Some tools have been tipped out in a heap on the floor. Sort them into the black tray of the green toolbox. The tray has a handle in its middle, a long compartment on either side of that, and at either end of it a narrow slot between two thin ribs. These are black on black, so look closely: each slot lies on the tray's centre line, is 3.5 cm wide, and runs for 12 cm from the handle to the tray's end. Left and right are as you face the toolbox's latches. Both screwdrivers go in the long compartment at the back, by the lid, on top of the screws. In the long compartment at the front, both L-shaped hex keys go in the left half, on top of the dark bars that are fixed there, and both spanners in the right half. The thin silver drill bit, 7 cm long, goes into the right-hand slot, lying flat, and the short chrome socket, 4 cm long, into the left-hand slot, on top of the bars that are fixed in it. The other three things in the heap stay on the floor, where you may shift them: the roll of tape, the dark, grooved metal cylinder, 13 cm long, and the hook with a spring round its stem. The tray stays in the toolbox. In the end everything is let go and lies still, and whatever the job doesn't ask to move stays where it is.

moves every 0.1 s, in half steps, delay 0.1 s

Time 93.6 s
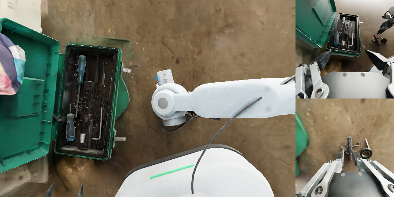C599 R494691244499600500598502520026e579582250 L410638174498564577600500502102e446523066

R510512505
hold
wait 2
R500514500500500500507
R499526499500500500507
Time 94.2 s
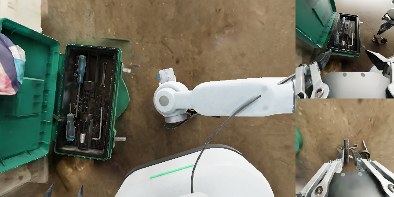C599 R496694245500600500598500521026e578582249 L410638174498564577600500502102e446523066

R503536497500500500505
R501542499
R504540499
R504534499
